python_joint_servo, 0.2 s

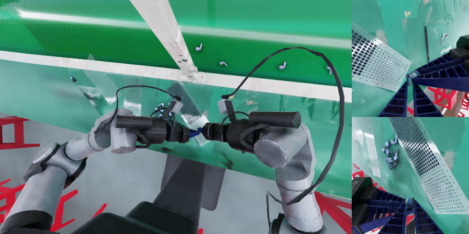R joints -26 -32 19 -100 -78 85 -67, 294 -40 95, -8 71 -70, 10 -70 -71, 13. L joints -26 40 -41 -115 62 59 43, 278 -29 88, 10 -70 -71, -10 -72 69, 11. Camera 365 -74 686, -8 23 -97, 21 -95 -24
right.servo_j([-0.455, -0.557, 0.335, -1.737, -1.357, 1.481, -1.166])
right.gripper.move(0.013)
left.servo_j([-0.447, 0.696, -0.708, -2.012, 1.087, 1.022, 0.751])
left.gripper.move(0.011)

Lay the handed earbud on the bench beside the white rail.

right.servo_j([-0.453, -0.556, 0.334, -1.736, -1.361, 1.482, -1.166])
right.gripper.move(0.000)
left.servo_j([-0.446, 0.697, -0.708, -2.017, 1.086, 1.024, 0.748])
left.gripper.move(0.024)
